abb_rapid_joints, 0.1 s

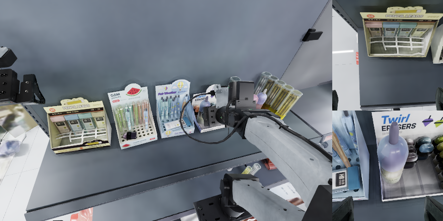R joints -17 52 29 -18 -9 -7, 282 -285 136, 76 -5 -65, -8 -100 -1, 70. L joints 12 77 98 -83 6 12, 281 272 317, 49 0 -87, -2 -100 -1, 98. Camera -83 -4 562, 70 -18 -69, -25 -97 0
T_ROB_R: MoveAbsJ [-16.5,51.5,28.8,-18.2,-9.3,-6.9], vmax, fine, tool0;
T_ROB_R: g_MoveTo 70.2;
T_ROB_L: MoveAbsJ [12.2,77.1,98.5,-82.8,6.2,12.0], vmax, fine, tool0;
T_ROB_L: g_MoveTo 98.2;

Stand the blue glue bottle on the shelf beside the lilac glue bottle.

T_ROB_R: MoveAbsJ [-17.2,51.0,25.1,-8.5,-10.9,-5.9], vmax, fine, tool0;
T_ROB_R: g_MoveTo 70.0;
